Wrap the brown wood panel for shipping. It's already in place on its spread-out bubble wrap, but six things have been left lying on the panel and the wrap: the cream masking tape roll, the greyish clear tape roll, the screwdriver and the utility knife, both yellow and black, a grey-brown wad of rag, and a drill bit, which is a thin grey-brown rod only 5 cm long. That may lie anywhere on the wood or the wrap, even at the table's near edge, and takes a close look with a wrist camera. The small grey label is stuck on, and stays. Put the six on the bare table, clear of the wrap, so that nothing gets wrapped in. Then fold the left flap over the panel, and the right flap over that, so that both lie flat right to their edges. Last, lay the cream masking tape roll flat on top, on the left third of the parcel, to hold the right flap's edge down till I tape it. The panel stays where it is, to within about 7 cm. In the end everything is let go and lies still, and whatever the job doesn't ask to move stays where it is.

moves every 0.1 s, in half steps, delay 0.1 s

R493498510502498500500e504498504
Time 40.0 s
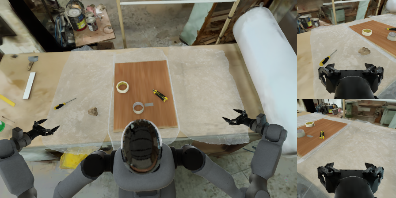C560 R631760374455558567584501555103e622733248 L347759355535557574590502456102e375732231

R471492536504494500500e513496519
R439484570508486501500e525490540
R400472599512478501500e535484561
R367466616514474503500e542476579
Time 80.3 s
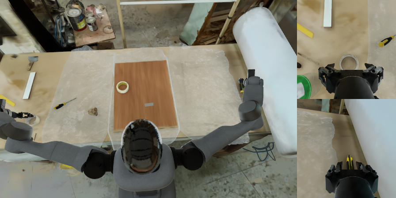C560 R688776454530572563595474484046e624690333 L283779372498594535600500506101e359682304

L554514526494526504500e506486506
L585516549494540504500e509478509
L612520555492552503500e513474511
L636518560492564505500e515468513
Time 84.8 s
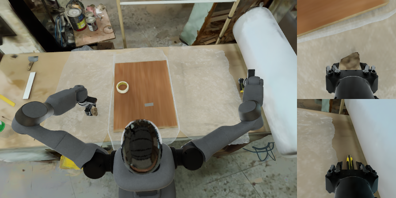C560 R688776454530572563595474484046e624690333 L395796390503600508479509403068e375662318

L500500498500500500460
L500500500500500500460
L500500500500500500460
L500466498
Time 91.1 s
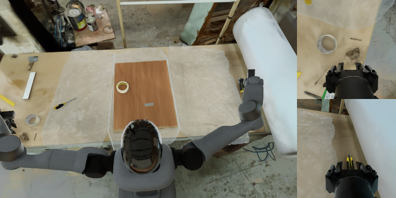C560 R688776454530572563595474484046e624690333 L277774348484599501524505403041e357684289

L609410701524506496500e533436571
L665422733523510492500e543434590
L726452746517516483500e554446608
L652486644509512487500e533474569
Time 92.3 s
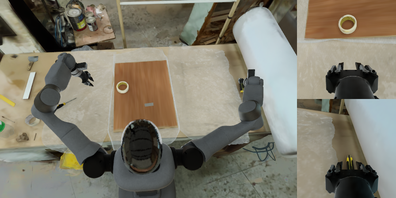C560 R688776454530572563595474484046e624690333 L398768435527595515511512401041e384670339

L740558484480514472500e553532566
L638534480487508483500e529522534
L541516491496502494500e507510511
L506502500
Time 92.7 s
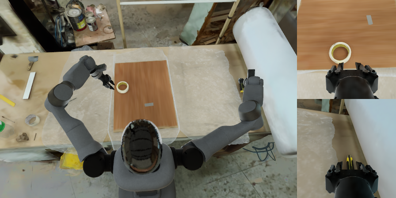C560 R688776454530572563595474484046e624690333 L434777433542591503506501400041e391675348

hold
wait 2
L520514500
L542528499
L553544494
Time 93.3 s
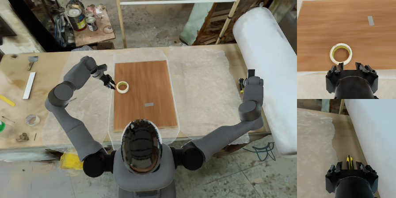C560 R688776454530572563595474484046e624690333 L436778434543590504507502400041e392676349

L550550496
L532544496
L522534496
L518530499
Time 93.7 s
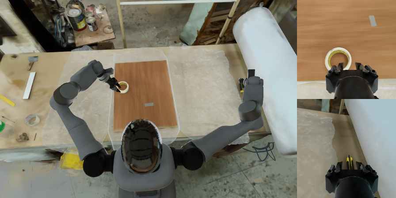C560 R688776454530572563595474484046e624690333 L444788434543590504506501400041e395679353

L518532499
L516526499
L514520501
L510510503
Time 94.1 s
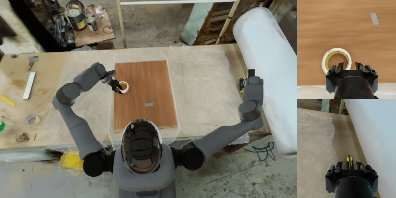C560 R688776454530572563595474484046e624690333 L447793433543590503506501400041e396681354

L504506500
L502502502500500500460
L502502500500500500460
L502500500500500500472
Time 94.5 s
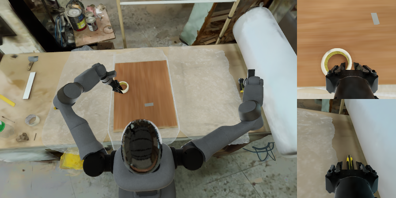C560 R688776454530572563595474484046e624690333 L448794434543590503506501400021e397682355

L502502500498500500487
L502502500498500500487
L502502500500500500487
L502466500
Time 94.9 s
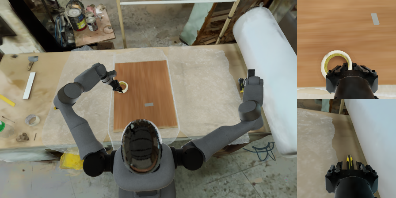C560 R688776454530572563595474484046e624690333 L448794434543590503506500400014e397682355

L500430498
L500408504
L502410504
L502448500
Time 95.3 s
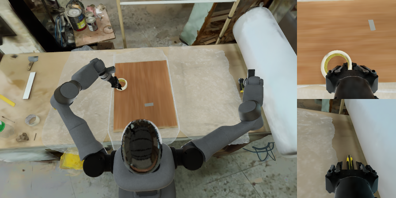C560 R688776454530572563595474484046e624690333 L448779433543590503506500400014e396676352

L502482502
hold
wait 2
L469500514500488498490e490504495
L384502545500458496490e465514483
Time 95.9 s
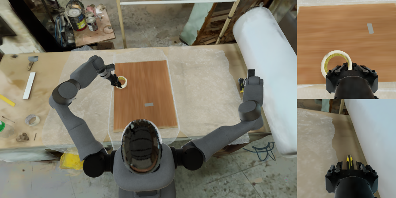C560 R688776454530572563595474484046e624690333 L448777434543590504507500400014e395675350

L259508578500422494490e433530463
L141514575503392492490e408546445
L252510539502430498490e441530461
L213510498502426500490e439534453
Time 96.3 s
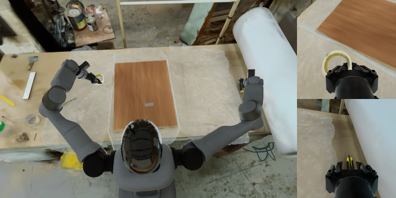C560 R688776454530572563595474484046e624690333 L399779445539588527558499419014e382680342

L128508456504398494490e427544432
L179516444502422504490e438536441
L213512400500430506490e448534442
L216490380506422500490e453534438
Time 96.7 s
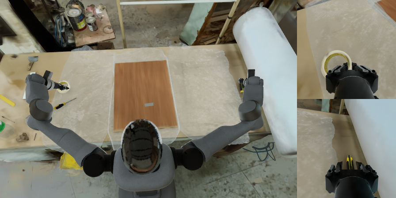C560 R688776454530572563595474484046e624690333 L339782436520587545593498463014e369688331

L256504381502442506490e458530445
L332502393500460506490e473522458
L400482444504472502490e488510477
L416496441500480506490e488508477
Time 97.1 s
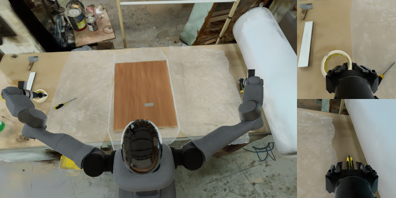C560 R688776454530572563595474484046e624690333 L297782415501586551600499501014e363693322

L479498486
L509492513
L504496506
hold
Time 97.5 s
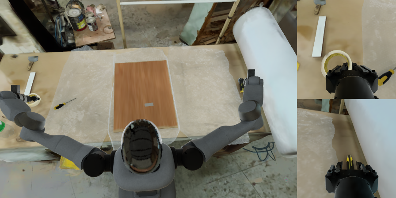C560 R688776454530572563595474484046e624690333 L290782410496586550600501507014e362694320

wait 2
L500526502
L500552502
L500568496
L498564498
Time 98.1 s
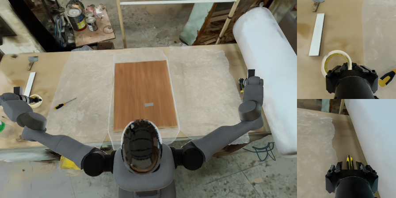C560 R688776454530572563595474484046e624690333 L291789410496586551600500506014e362697321

L498544500
L498524502
L498510504
L500508502
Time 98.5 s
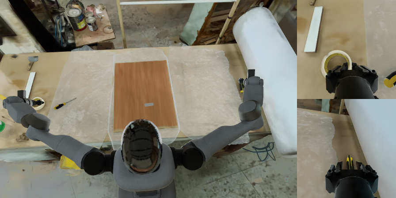C560 R688776454530572563595474484046e624690333 L290797410496586550600501507014e362703323

L500504502500500500520
L502504500500500500520
L502502500500500500516
hold
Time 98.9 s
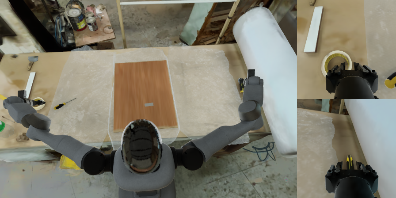C560 R688776454530572563595474484046e624690333 L290798411496586551600501507032e362703323

hold
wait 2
L500464498
L500426498
L500400506502500498526
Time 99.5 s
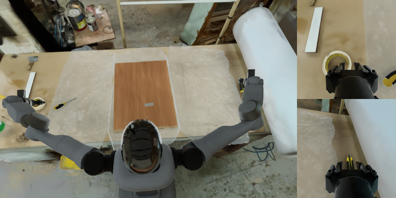C560 R688776454530572563595474484046e624690333 L290793410496587550600501506032e362700322

L504400504500500498526
L500438502500500500517
L504478506
hold
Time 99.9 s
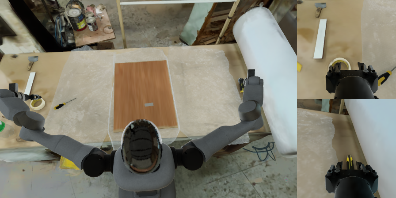C560 R688776454530572563595474484046e624690333 L290778410497586551600500506057e362692320

hold
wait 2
L500498500502502502500e498496496
L502494498504508504500e497494490
L506490494506518504500e493494483
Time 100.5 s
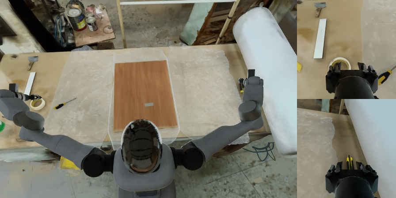C560 R688776454530572563595474484046e624690333 L290777410496586551600502505057e362692319

L511488491508528507500e492496477
L515486487509534509500e488492467
L527488484511540509500e487490461
L542492477511546509500e487490457
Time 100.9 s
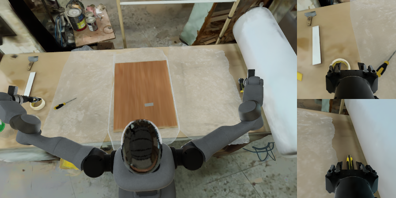C560 R688776454530572563595474484046e624690333 L294775407505583556597509479057e360691313

L551500468511550509500e487492457
L559504464510552507500e489496459
L561510459508550507500e489502461
L559510460508548505500e491502463
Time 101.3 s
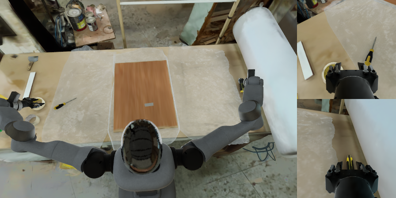C560 R688776454530572563595474484046e624690333 L303776400519580557585516449057e358690305

L559514458506544502500e492506469
L547512465506536504500e494504471
L538508475506528502500e496502480
L527504486504518500500e497502488
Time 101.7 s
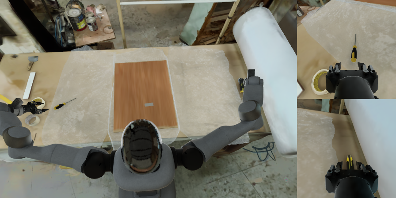C560 R688776454530572563595474484046e624690333 L313778391532579552565521427057e356690299

L510502495502506500500e498502494
L504498502
hold
L504498502
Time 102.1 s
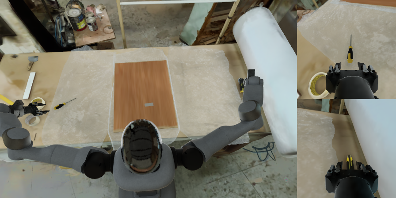C560 R688776454530572563595474484046e624690333 L315779390535579551562521424057e356691298

L504498502
hold
hold
hold
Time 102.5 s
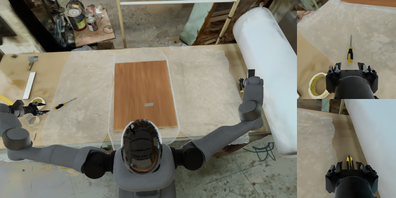C560 R688776454530572563595474484046e624690333 L315779390535579551562522424057e356690298

L512506507
L523514514500498500500
L531518516498496500500
L533518517500496500500
L531518516500496498500
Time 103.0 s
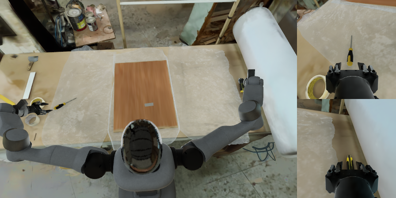C560 R688776454530572563595474484046e624690333 L319782393533579552564522426057e356689296

L529520516500496498500
L523524516500494500500
L523526518498494500500
L521528520
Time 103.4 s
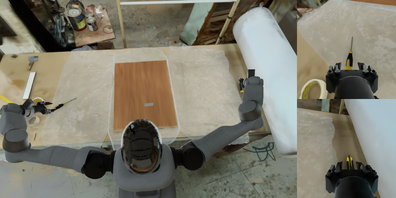C560 R688776454530572563595474484046e624690333 L323786396531579554567522429057e356689296

L516528521
L512530521
L510530523
L508522521
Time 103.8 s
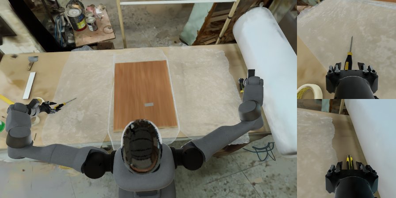C560 R688776454530572563595474484046e624690333 L327793400531579553568521430057e356690300

L507514519
L503508512
L500504506
L498500502502500500460
